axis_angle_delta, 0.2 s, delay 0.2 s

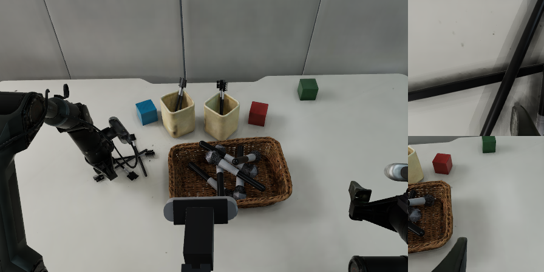R 108 -320 288, 86 -4 -51, -8 -100 -5, 101. L 368 239 15, 8 -15 -99, -83 -55 2, 26. Camera -240 -1 834, 66 -2 -75, -3 -100 0

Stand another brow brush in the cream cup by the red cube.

right rotation: -0.80 -0.24 -0.55 0.1
left position: 0.1 -0.2 -0.2; rotation: 0.18 -0.90 -0.39 0.6; gripper: 2.2
